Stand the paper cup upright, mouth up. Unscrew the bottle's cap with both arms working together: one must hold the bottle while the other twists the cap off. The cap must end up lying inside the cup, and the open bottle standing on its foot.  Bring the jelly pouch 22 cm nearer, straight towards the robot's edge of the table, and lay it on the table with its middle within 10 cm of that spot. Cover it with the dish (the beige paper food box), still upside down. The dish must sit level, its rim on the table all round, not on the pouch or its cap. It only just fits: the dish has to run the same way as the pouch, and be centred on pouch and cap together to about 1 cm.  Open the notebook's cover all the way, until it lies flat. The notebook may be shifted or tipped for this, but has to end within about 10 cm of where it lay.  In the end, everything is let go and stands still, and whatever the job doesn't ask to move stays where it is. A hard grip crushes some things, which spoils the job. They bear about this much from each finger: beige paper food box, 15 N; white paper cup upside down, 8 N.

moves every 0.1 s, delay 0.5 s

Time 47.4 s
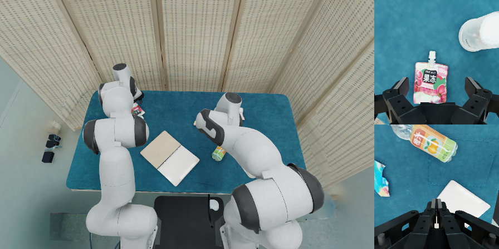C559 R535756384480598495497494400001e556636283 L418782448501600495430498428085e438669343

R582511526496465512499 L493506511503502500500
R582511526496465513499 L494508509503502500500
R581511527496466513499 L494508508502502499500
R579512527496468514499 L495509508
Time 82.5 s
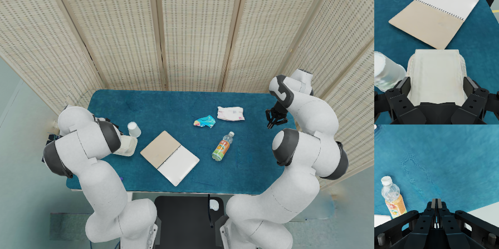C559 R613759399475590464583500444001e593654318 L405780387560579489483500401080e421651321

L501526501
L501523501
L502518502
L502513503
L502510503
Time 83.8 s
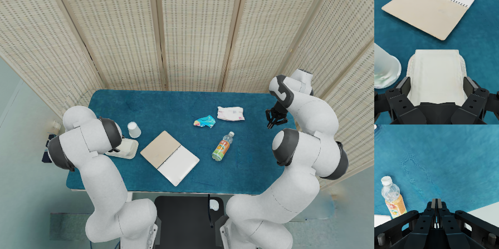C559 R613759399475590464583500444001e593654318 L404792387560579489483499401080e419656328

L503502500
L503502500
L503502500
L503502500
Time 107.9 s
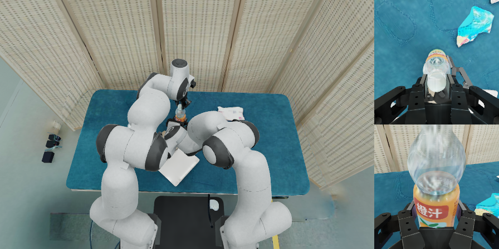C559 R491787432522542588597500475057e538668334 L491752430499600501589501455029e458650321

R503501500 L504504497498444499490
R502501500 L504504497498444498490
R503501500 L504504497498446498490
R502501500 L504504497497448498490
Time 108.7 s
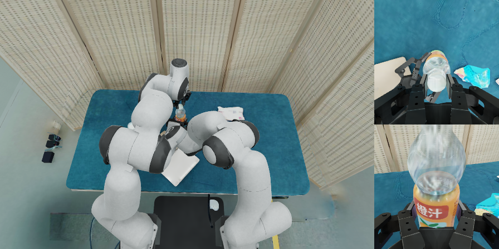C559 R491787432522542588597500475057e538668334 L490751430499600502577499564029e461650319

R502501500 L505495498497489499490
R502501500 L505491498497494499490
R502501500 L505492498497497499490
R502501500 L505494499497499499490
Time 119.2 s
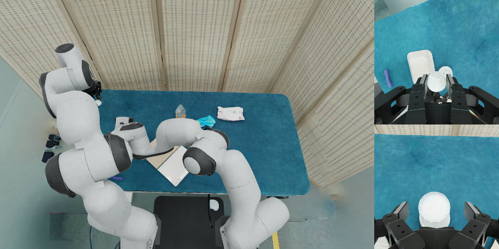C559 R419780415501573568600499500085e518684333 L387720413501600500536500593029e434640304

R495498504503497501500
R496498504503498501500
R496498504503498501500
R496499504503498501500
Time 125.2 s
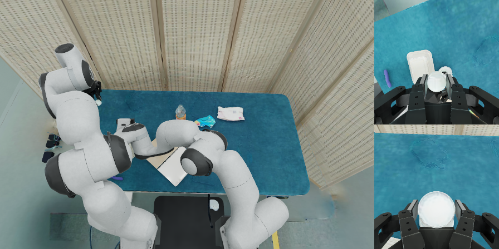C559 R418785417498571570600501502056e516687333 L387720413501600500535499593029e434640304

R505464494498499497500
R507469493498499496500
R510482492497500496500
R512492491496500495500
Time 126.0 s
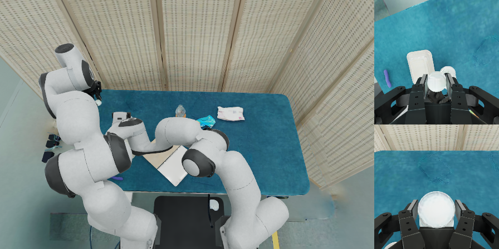C559 R415769419495569573600504502056e518682331 L387720413501600500535499593029e434640304

R512499492497500495500
R512498493497500496500
R512498493497500496500
R511498493497500496500
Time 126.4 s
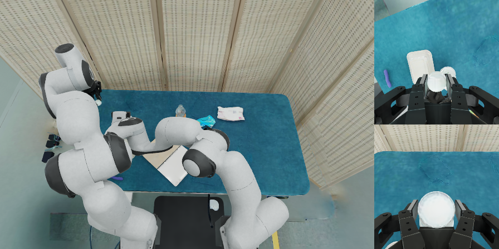C559 R415769419496569572600504502056e518681331 L387720413501600500535499593029e434640304

R511498493497500496500
R511498493497500496500
R511498493497500496500
R511498493497500496500
R510497493497501496500
R508497495498501497500
R504498496
R502499497
R502501498
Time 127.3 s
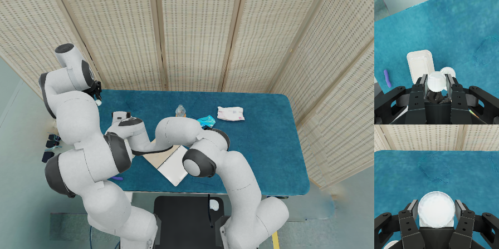C559 R416770418496570571600503502056e518681331 L387720413501600500535499593029e434640304

R502501499
hold
hold
R503496500497501499500
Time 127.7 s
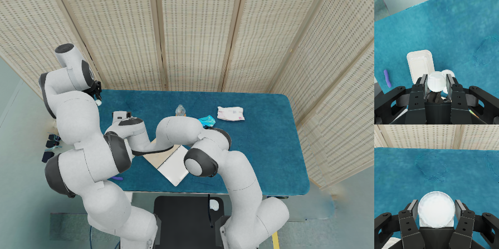C559 R417769417498571570600501502056e519679330 L387720413501600500535499593029e434640304

R506493500493503500500
R512484501487506500500
R516477503482509500500
R525470506475513502500 L505498500500503500490
R530467509470515503500 L510497500501507499490
R537469511466517506500 L522493500503515496490
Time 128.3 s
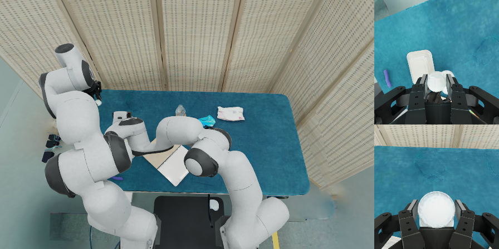C559 R418769417499573568600500501056e520678331 L387720413501600500535499593029e434640304

R541473513464517508500 L531490500504522494490
R543478514464518510500 L544486499506530491490
R543482514464518512500 L554484499508536489490
R541485514464519515500 L561483499510540488490
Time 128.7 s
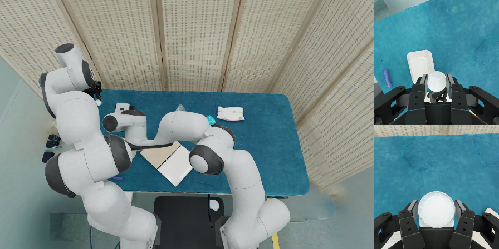C559 R427762415507587549599499488056e525676332 L388720414501600500537499593029e434640303

R540489515464519517500 L564482498512542487490
R540491516464520519500 L565483498513543488490
R541492518465520521500 L564483498515543488490
R541493519466520523500 L564484499517543489490
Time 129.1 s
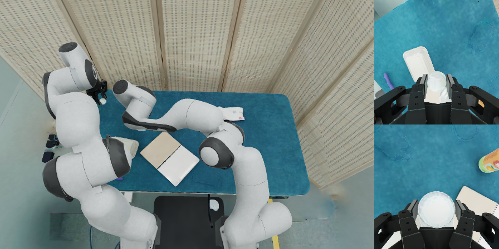C559 R443751416506599512595498470056e534674337 L398716414506600504559494581029e434638299

R542492519467521524500 L564485500518542490490
R543492519468521525500 L564485501520542491490
R544492519469521526500 L564486502521541492490
R545492519470521528500 L563486502523541493490
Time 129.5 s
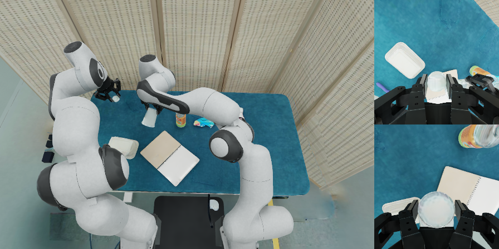C559 R456746416492598480589498454056e543676341 L414712414518598508583481553029e434637293

R546492518471521529500 L563487502524540493490
R548493516472521530500 L563488502525539494490
R549494515473521531500 L563488503526538494490
R548495514476520531500 L563490504527537495490
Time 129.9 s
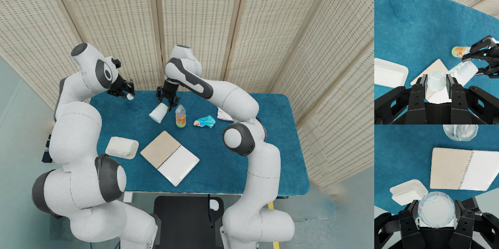C559 R472740418461579452577499436056e559682347 L435707414532593514594467504029e433636287

R547495515478520532500 L563491504528537495490
R540498515482519529500 L561496506529535496490
R533500515485518525500 L559500507530533497490
R522503514489514519500 L551504508527529497490
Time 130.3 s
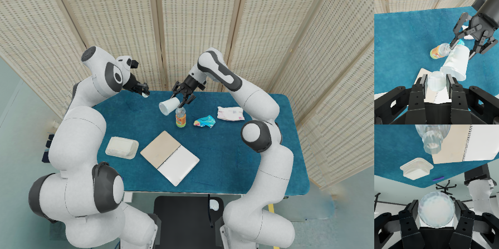C559 R487734422432547445563500422056e578687349 L454703415544587520585466460029e432636283

R513505512492511514500 L543507508525525498490
R504507512495508508500 L530506508519518498490
R499508512497507504500 L520506509514513499490
R497509512499506502500 L510503509509507499490
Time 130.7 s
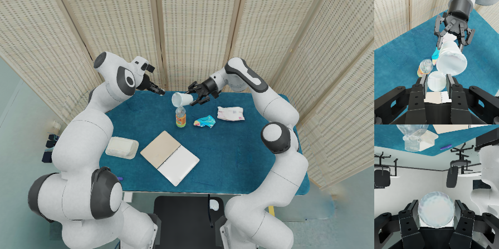C559 R502729423414513451550500413056e595692346 L473702416556579525562480425029e432636282

R498510512499506501500 L505501509506504499490
R500511512499505501500 L502500508504502499490
R502512512499505501500 L501500508503501499490
R503512513499505501500 L501500507
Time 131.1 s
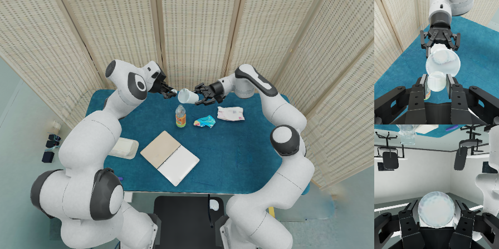C559 R506728423411501455545499411056e601695344 L485703416563573527544495410029e433636283

R503512513499505501500 L501500507
R503512513499505501500 L501500507
R503512513499505501500 L502500507
R503512513499505501500 L501500507
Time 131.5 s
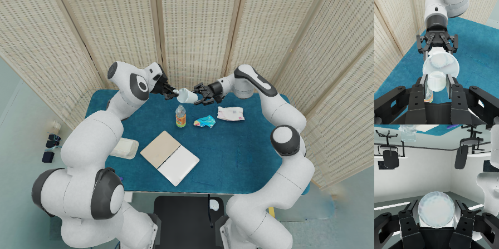C559 R505727423411500455545500411056e601695344 L486704417564572527541498409029e433636283

R503511511499505501500 L501501506
R502509508499503501500 L501501505
R501505505 L501501505
R499502503 L501500504
R499501503 L501500504
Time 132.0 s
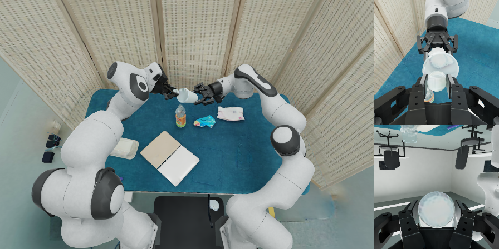C559 R505728424410500457543500410056e602696344 L486703417564571528541499409029e433636284

R499500503 L501500504
R499500503 L501500504
R499500503 L501500504
R499500503 L500500504
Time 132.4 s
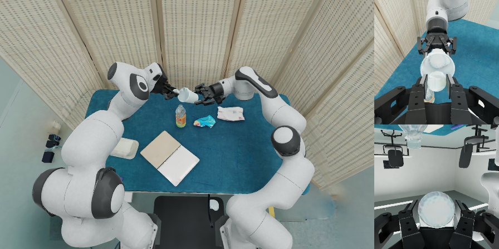C559 R506730426409499459541499409056e602698344 L486704417564571528541499409029e433636284

R499500502 L500499504
R499500502 L500499503
L500498503
L500497503
L500497503
L500497503
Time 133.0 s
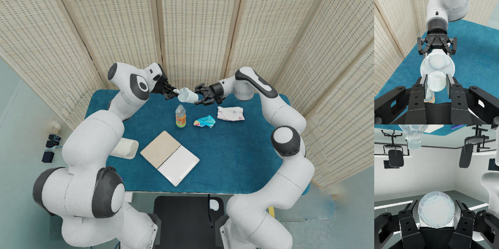C559 R506730426409499459541499409056e602698344 L486704418564571528541500409029e433636284

L500497503
L501497503
L501498502
hold
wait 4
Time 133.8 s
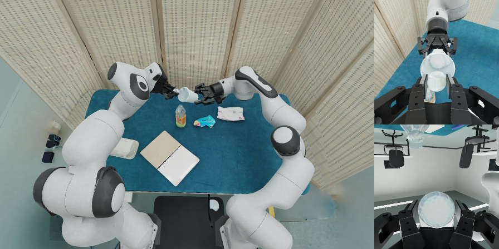C559 R506730426409499459541499409056e602698344 L486704418564571529541500409029e434636284

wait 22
L505504502
L510508503
L515513506
L518517508
L516516509
L511513510
L507510510503499502490
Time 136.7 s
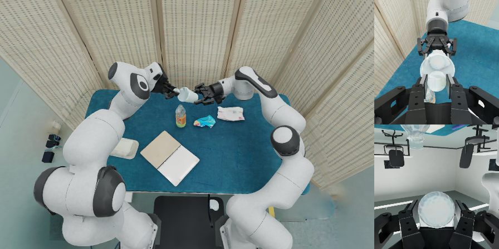C559 R505730427409499459541499409056e602698344 L487704418565571528541499409029e434636285

L505508510503499502490
L504508510504499502490
L505508510504499502490
L503506509504499502490
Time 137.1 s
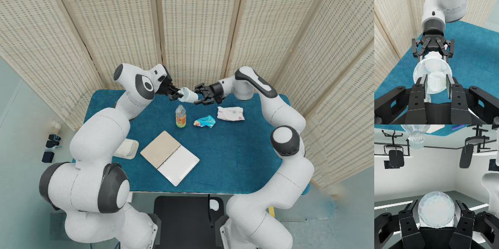C559 R505730426409499459541499409056e602698344 L492708419566571526540496408029e436636288

L502505508503499502490
L500503507503499502490
L499502506504499502490
L499501506504499501490
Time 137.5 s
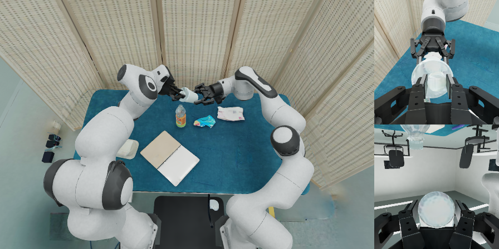C559 R505730426409499459541499409056e602698344 L494710420566571526540496408029e438636290

L499501505504499501490
L499501505503499502490
L498502505503499502490
L498502505503499502490
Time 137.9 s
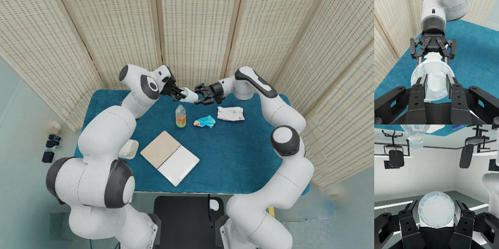C559 R505730426409499459541499409056e602698344 L495711420566571526540496408029e439636291

L498502505503499502490
L498502505503499502490
L498502505503499502490
L499502504503499502490
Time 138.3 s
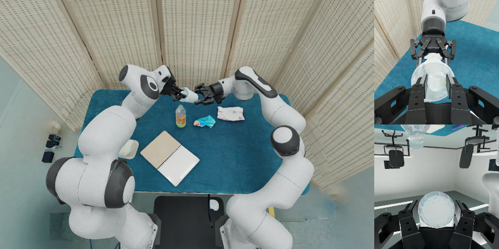C559 R505730426409499459541499409056e602698344 L495711420566571526540496408029e439636291

L499502502
L499502500
L499502500
L498502499
L498502499
L498502499
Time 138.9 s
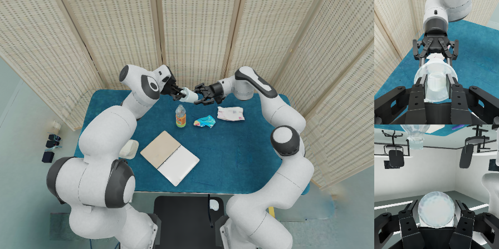C559 R505730426409499459541499409056e602698344 L495711422565571528541499409029e439636291

L498502499
L498501499
L499501499
L499501498
L499501498
L499501498
L499501498500500500540
L499501498500500500540
L499501498500500500540
L499501498500500500540
L499501498500500500540
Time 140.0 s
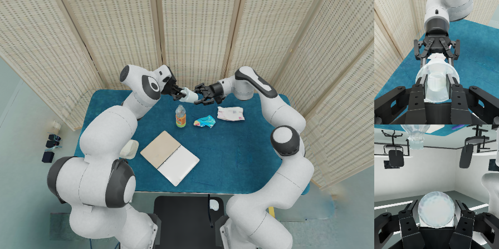C559 R506730426409499459541499409056e602698344 L495711422564571528541500409029e439636291

L499501498500500500531
L499501498500500500522
L499501498500500500513
hold
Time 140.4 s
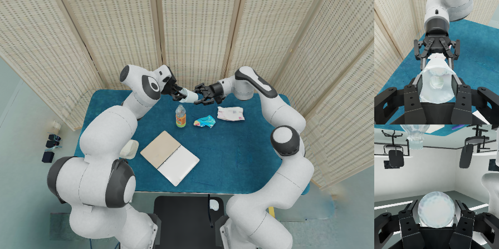C559 R506730426409499459541499409056e602698344 L495711422564571528541500409054e439636291

hold
hold
L500498499
L500498499
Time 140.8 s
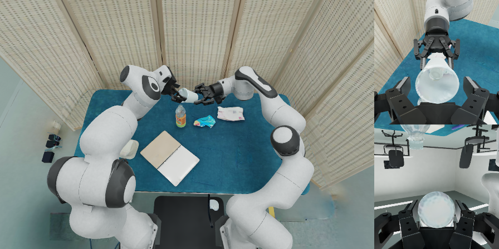C559 R506730426409499459541499409056e602698344 L495712422564571528541500409085e439636291

L500498499
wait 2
L499499500502504499500
L498499501504507498500
L495498502508516496500
L492497503511524495500
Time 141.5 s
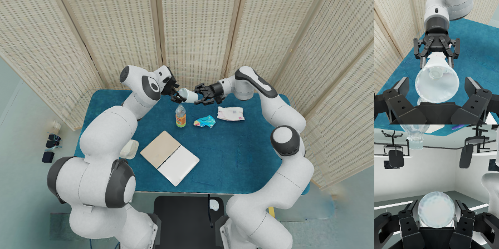C559 R506730426409499459541499409056e602698344 L494712422564571529541500409084e439636291

L489496506515532494500
L487494512518536493500
L489495517520539493500
L491497520521540493500
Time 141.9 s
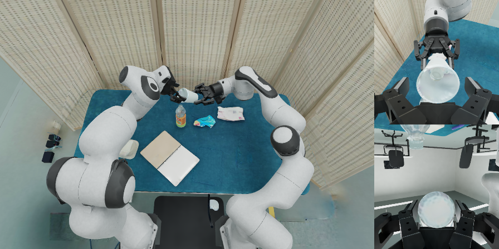C559 R506730426409499459541499409056e602698344 L494711422567569528536504407084e439636291

L494501523521541494500
L496504526521541495500
L498508528521542495500
L499511529521542495500
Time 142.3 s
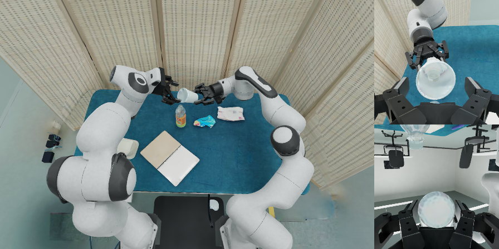C559 R506730426409499459541499409056e602698344 L490709420579559515505520402084e440638297

L500514530521543495500
L501516530520543495500
L505519527519542496500
L508521524519541496500
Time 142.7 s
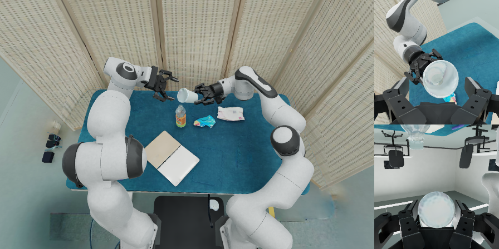C559 R506730426409499459541499409056e602698344 L487707423586550496471543414084e445643311

L516525513514533498500
L521528503510526500500
L526529493505517502500
L527527485502512503500
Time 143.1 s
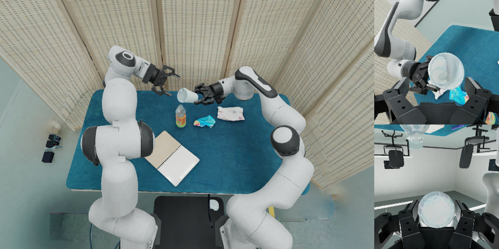C559 R506730426409499459541499409056e602698344 L488709430584547474447563443084e447655330

L522522484501508504500
L518518485500505504500
L514516488500503504500
L511514489500501504500
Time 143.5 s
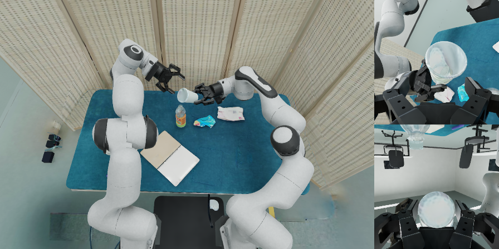C559 R506730426409499459541499409056e602698344 L494715433579547461440572466084e448667341

L509512489500501504500
L509511488500501503500
L506508490500501503500
L503506491500501503500
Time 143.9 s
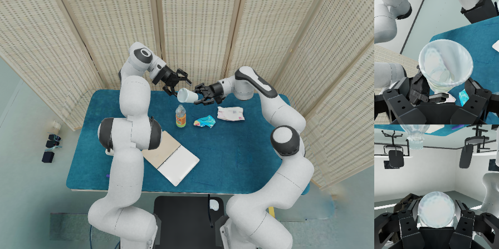C559 R506730426409499459541499409056e602698344 L501720429576548456438572470084e451668342

L501505493500501503500
L500504494500501504500
L500504495500502504500
L500505495500502504500
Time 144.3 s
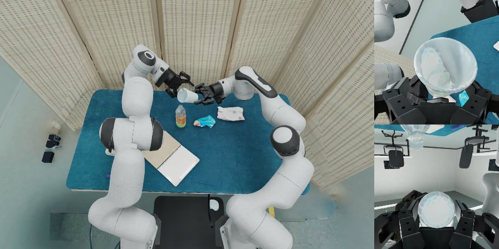C559 R506730426409499459541499409056e602698344 L504722428576548457438572470084e452667340

L501505495500502504500
L501505495500502503500
L501505495500502503500
L500505496500501503500
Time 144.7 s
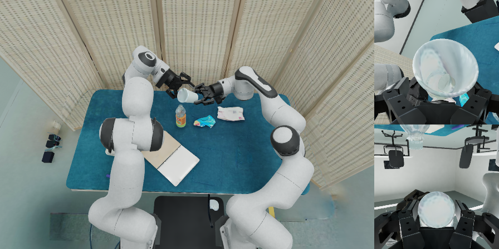C559 R506730426409499459541499409056e602698344 L504722427576548457438572470084e453666340

L500505496500501503500
L500505496500501503500
L500504495500501503500
L500504495500502503500
L501503496500501503500
L501503497500501503500
L501503497500501503500
L500503497500501503500
L500503497
L500503497
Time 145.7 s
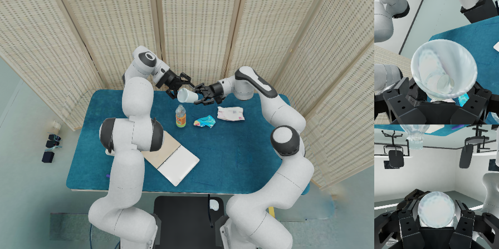C559 R506730426409499459541499409056e602698344 L504723427576548457437572470084e453666340

L501502497
L501502498
hold
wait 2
L499500500500500500482
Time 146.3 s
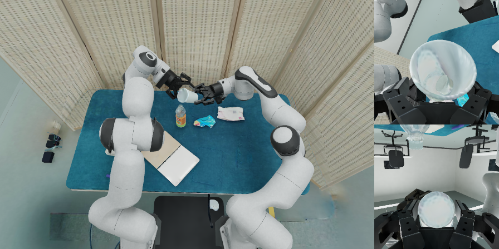C559 R506730426409499459541499409056e602698344 L504723426575550456436571471084e453666339

L499500500500500500482
L499500500500500500485
L500500500500500500494
hold
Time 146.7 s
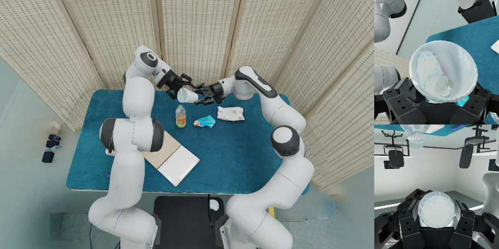C559 R506730426409499459541499409056e602698344 L504724426574550456435570471084e453666339

hold
hold
hold
hold
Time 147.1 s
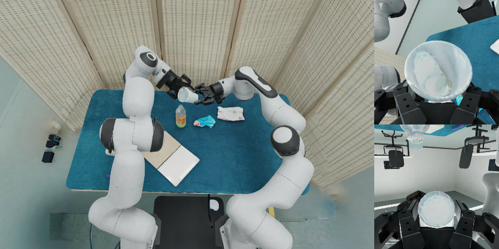C559 R506730426409499459541499409056e602698344 L504724426574550456435570471066e453666339

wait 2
L497496499
L494493498
L492491496
L490489495
L488488493
L487487492
L482482488
L477476485
L475474484
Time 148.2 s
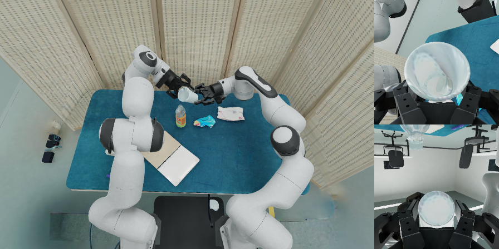C559 R506730426409499459541499409056e602698344 L503722426575551457435571471066e453665338

L475474484
L482482487
L489490490497502499500
L494496492497502499500
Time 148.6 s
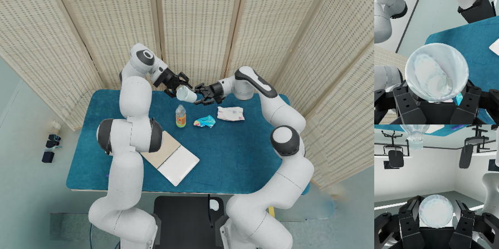C559 R506730426409499459541499409056e602698344 L500718425575552458435570471066e452662336

L497500493497502499500
L497500494497502500500
L497499494498502500500
L497498495498502500500
